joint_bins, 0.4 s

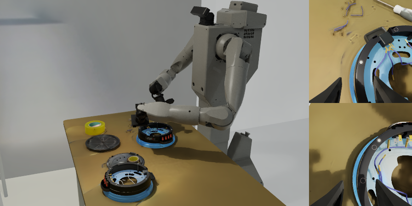R joints -22 -40 53 116 10 -33 71, 349 15 110, -20 54 -81, 94 34 -1, 42. L joints 30 33 -43 -88 -1 16 76, 547 44 108, -15 -68 -72, -98 21 0, 42. Camera 1059 1696 882, -33 -88 -34, -94 35 0

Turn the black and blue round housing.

131 131 134 117 133 136 121 119 125 122 123 139 124 119 121 117
